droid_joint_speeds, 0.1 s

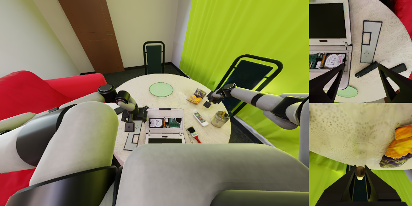R joints -43 47 -44 -64 -62 -17 -52, 591 -434 73, 29 -35 -89, 80 59 3, 22. L joints -9 76 -13 -143 -27 -49 -86, 344 173 156, 0 -2 -100, 2 100 -2, 89. Torso joints 600. Base. Camera 61 61 602, 70 1 -71, 0 -100 -1

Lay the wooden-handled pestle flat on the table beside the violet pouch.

[0.09, -0.36, 0.15, 0.47, -0.59, -0.11, 0.30, 1.00, 0.00, 0.00, 0.00, 0.00, 0.00, 0.00, 0.00, 0.01, 0.000, 0.000, 0.000, 0.00]
